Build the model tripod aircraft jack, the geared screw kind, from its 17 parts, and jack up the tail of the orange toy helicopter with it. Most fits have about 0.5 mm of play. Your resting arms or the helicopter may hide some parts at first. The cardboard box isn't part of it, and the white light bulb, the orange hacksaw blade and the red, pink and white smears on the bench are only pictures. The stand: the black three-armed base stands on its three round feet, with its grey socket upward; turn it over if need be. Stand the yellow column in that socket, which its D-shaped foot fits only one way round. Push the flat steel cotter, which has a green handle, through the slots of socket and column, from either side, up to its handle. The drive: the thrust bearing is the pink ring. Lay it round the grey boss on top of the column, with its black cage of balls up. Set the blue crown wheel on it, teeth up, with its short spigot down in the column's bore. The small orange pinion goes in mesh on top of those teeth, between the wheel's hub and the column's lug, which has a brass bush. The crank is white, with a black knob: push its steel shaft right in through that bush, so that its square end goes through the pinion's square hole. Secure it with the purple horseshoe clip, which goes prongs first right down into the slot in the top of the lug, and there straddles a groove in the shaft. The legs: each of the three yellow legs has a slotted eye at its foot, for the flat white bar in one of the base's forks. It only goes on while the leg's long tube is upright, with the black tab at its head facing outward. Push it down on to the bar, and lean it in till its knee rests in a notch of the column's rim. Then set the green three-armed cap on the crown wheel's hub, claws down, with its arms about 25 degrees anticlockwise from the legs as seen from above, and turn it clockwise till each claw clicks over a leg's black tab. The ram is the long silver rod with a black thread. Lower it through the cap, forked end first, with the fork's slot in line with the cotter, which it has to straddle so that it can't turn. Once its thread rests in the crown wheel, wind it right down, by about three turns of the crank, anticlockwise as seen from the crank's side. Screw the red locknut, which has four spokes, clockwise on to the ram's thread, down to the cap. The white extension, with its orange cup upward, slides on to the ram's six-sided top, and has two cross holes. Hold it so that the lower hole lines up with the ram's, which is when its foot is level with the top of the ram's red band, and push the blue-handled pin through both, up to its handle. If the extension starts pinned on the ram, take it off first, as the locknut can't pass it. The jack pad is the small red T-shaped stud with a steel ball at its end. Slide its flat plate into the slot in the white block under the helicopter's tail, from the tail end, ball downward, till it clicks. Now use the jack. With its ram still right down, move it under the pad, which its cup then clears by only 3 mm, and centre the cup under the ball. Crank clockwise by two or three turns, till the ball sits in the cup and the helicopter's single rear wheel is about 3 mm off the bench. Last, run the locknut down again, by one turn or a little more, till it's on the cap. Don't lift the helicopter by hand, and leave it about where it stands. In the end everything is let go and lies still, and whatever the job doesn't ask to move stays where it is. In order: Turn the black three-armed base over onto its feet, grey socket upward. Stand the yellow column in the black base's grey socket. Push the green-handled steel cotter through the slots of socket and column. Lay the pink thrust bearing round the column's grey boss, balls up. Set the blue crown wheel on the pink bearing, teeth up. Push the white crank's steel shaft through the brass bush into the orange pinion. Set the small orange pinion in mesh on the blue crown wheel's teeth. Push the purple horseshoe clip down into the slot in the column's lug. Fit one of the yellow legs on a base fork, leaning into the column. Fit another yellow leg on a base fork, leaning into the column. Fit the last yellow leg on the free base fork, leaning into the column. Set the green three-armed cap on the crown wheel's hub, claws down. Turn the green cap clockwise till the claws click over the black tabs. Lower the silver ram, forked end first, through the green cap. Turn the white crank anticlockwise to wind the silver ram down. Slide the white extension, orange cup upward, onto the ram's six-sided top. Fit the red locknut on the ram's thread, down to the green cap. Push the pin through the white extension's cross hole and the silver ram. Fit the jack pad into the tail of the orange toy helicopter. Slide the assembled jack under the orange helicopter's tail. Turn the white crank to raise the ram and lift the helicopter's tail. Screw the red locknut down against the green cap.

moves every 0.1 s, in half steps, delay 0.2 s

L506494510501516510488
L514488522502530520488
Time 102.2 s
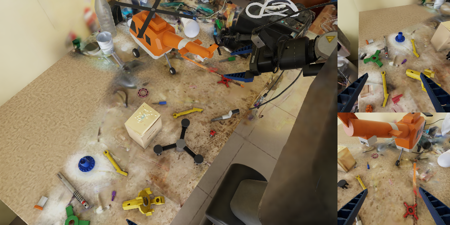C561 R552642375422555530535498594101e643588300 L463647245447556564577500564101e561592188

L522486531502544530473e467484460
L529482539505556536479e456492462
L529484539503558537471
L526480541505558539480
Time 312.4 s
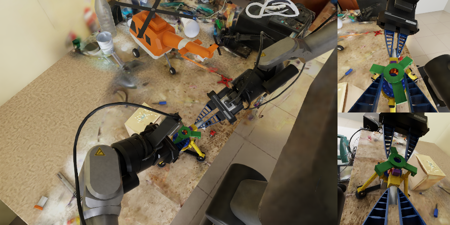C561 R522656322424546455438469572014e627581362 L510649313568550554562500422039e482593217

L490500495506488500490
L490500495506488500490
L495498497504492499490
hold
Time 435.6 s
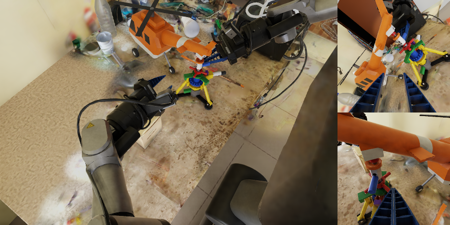C561 R529646380413543478475500597000e631570367 L499636354557517580551570449037e484593244

R511502453
R508502464
R509502474
R505502482
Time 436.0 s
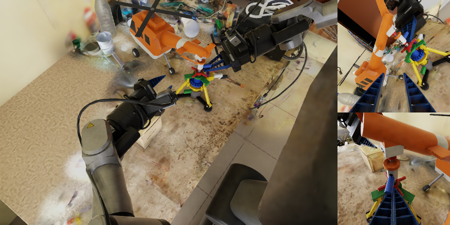C561 R531646372413543477475500597000e634569365 L499636354557517580551570449037e484593244

R504502489
R514498504
R527498516
R525500537
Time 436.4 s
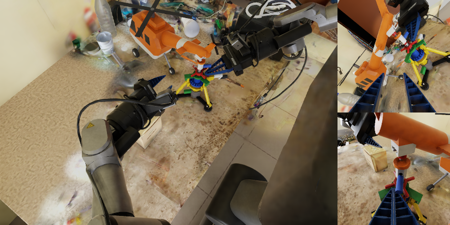C561 R533646368413543477475500597000e636569363 L499636354557517580551570449037e484593244

R513502550
R491498559
R477498558e469522517
R466498540e471524512
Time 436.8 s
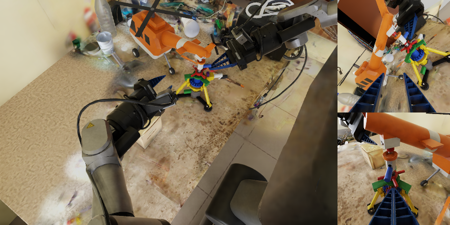C561 R536646375413543477475501597000e636568364 L499636354557517580551570449037e484593244

R460498525
R475498508
R491500502
hold
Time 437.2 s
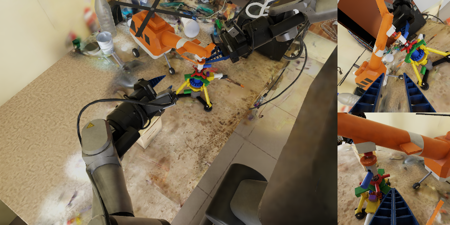C561 R531646382413543477475500597000e631571366 L499636354557517580551570449037e484593244

hold
R495502486
R493500468
R498500467
R503502482
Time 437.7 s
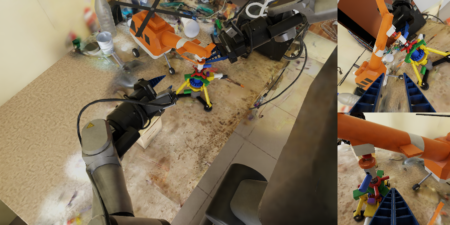C561 R530646381413543478475500597000e631571366 L499636354557517580551570449037e484593244

R511502482
R517502471
R516502464
R511502461
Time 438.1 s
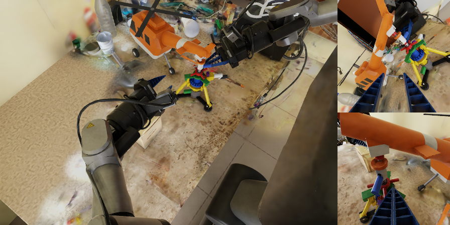C561 R531646376413543477475500597000e633571365 L499636354557517580551570449037e484593244

R506502465
R506502468
R506500479
R505500485
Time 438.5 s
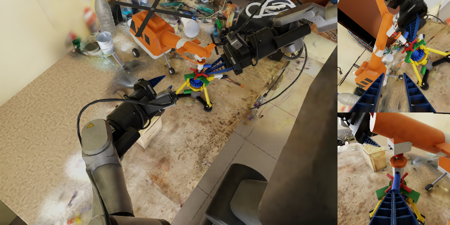C561 R532647369413543477475500597000e636570362 L499636354557517580551570449037e484593244

R515500502
R527498516
R523498538
R514500555
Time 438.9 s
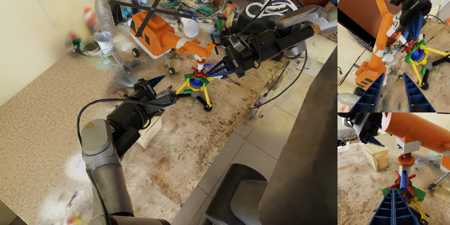C561 R534647367413543477475500597000e638570361 L499636354557517580551570449037e484593244

R492498560e477516513
R478498560e469520517
R465496542
R463498525
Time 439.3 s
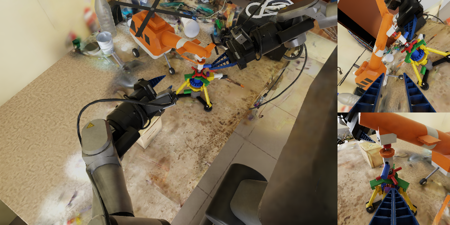C561 R537647375413544477475501597000e636570362 L499636354557517580551570449037e484593244

R476500506
R490498504
hold
hold
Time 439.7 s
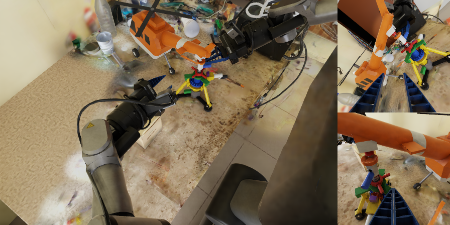C561 R531647381413543477475500597000e631573365 L499636354557517580551570449037e484593244

hold
R492500494
R484500488
R488500484
R498500486
R511502477
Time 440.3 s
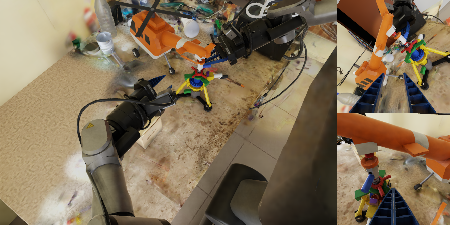C561 R529647380413543477475500597000e631573365 L499636354557517580551570449037e484593244

R519502467
R518504460
R515504457
R511502461
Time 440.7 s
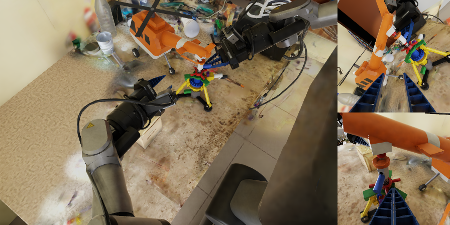C561 R531647375413543477475500597000e634573363 L499636354557517580551570449037e484593244

R511504461
R506500476
R505502482
R507500502
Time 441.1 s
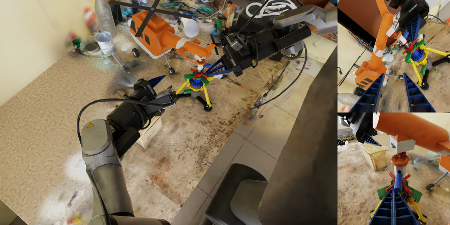C561 R533648368413543477475500597000e637572360 L499636354557517580551570449037e484593244

R509500516
R506500522
R499498520
R495496512
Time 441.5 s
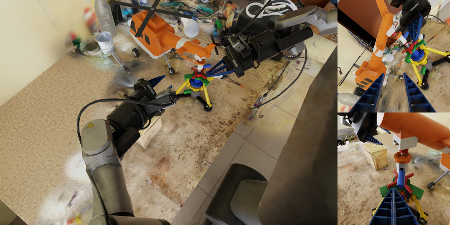C561 R534648368413544477475500597000e638572360 L499636354557517580551570449037e484593244

R497498505
hold
hold
hold
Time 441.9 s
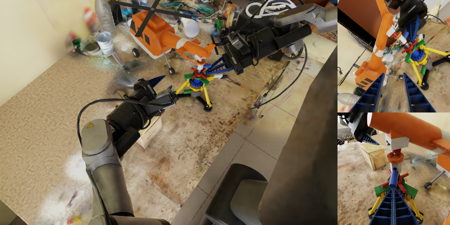C561 R534648370413543478475500597000e637572361 L499636354557517580551570449037e484593244

R495500497
R489500496
R487500498
R489498499
R490498501
R493500501
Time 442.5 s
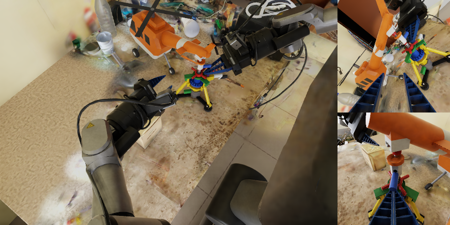C561 R532648370413543477475500597000e636572361 L499636354557517580551570449037e484593244

R493500501
R494500502
R494500502
R494500502
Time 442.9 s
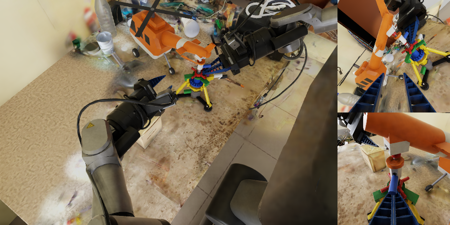C561 R531648370413543477475500597000e635573362 L499636354557517580551570449037e484593244

hold
hold
hold
hold
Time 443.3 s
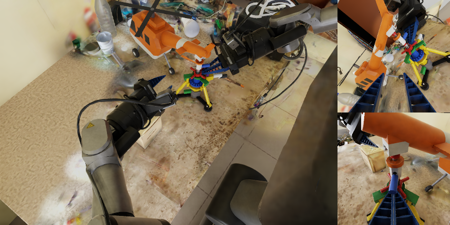C561 R530648370413543477475500597000e635573362 L499636354557517580551570449037e484593244

hold
hold
hold
hold
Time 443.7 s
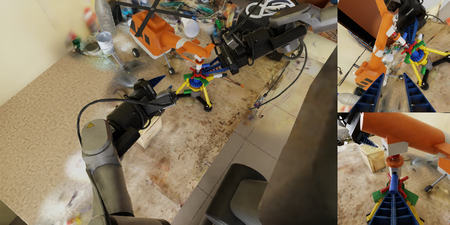C561 R530648370413543477475500597000e635573362 L499636354557517580551570449037e484593244

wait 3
R507500499
R513498499499498501500
R521500503
R526502509
R526502520
R524500530
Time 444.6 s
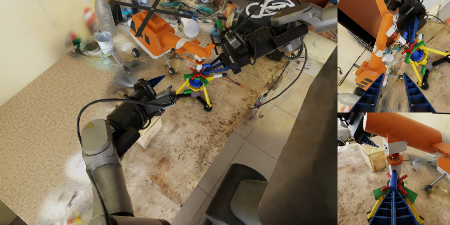C561 R532647371413542476474500597000e635573362 L499636354557517580551570449037e484593244

R506500543
R487498549
R471498534
R464500516
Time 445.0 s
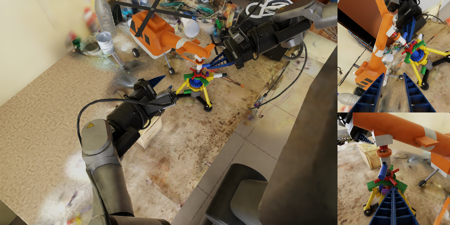C561 R534647378413543476474501597000e634572363 L499636354557517580551570449037e484593244

R477500504
R493500501
hold
hold
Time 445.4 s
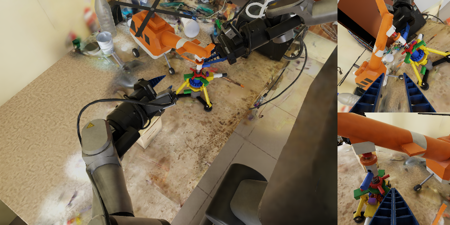C561 R529647381413542476474500597000e630574365 L499636354557517580551570449037e484593244

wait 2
R495502494
R488504492
R489500491
R496498490
R507500483
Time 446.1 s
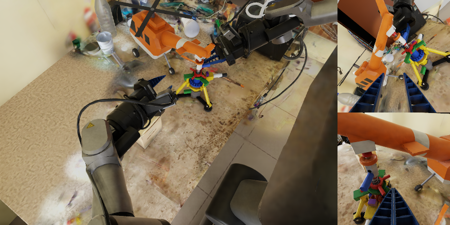C561 R528648380413543476474501597000e630574365 L499636354557517580551570449037e484593244

R514502480
R515502478
R515502481
R512502487
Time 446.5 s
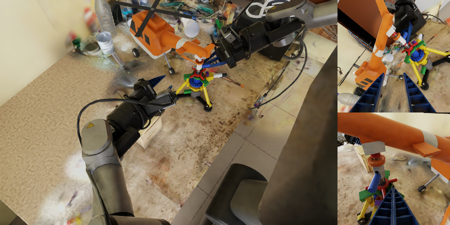C561 R529648377413543476474501596000e631574364 L499636354557517580551570449037e484593244

R508500491
R503500495
hold
hold
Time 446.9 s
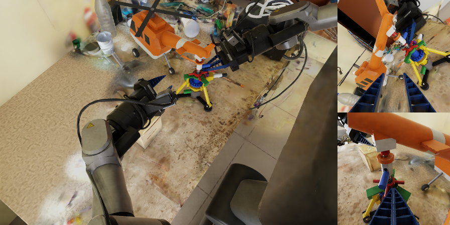C561 R531648374413543476474501597000e633574363 L499636354557517580551570449037e484593244

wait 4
R508496503
R515494508
R536484514
R551476519
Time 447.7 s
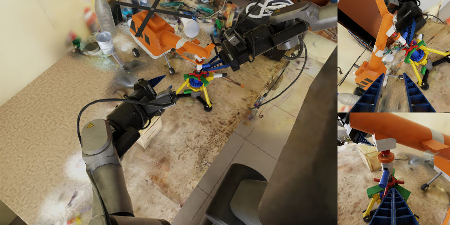C561 R532648374413543476474501597000e634573362 L499636354557517580551570449037e484593244

R567472521500500497535
R572468521499500499535
R564472518500500500540
R554480516501500499540
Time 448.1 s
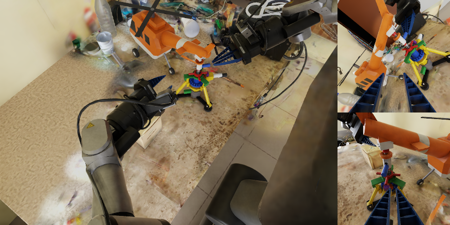C561 R542642378413542476474501597019e639567362 L499636354557517580551570449037e484593244

R531490508500500497529
R511498504499500499513
hold
hold
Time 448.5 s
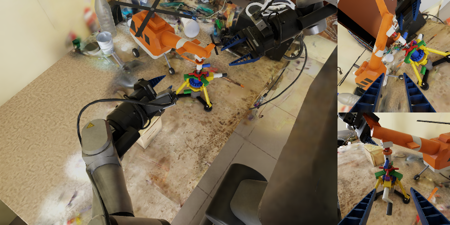C561 R550639380413543476474501597068e642562361 L499636354557517580551570449037e484593244

hold
hold
hold
hold
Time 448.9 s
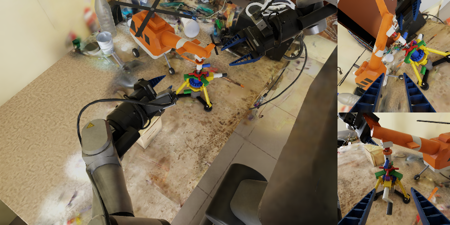C561 R550639381413543476474501597069e642562361 L499636354557517580551570449037e484593244

hold
hold
hold
hold
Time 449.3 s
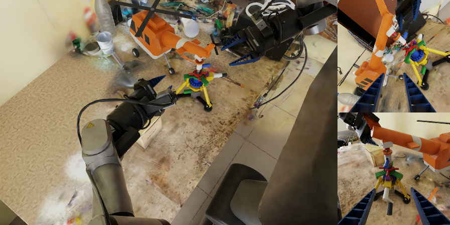C561 R550639380413543476474501597069e642562361 L499636354557517580551570449037e484593244

hold
hold
hold
hold
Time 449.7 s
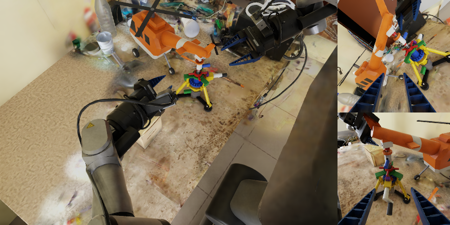C561 R550639380413543476474501597069e642562361 L499636354557517580551570449037e484593244

hold
hold
hold
hold
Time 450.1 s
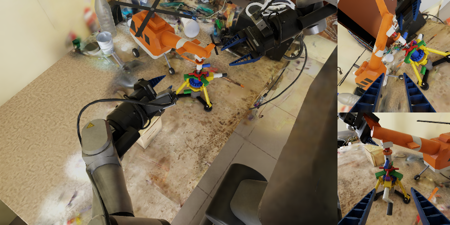C561 R550639380413543476474501597069e642562361 L499636354557517580551570449037e484593244

done
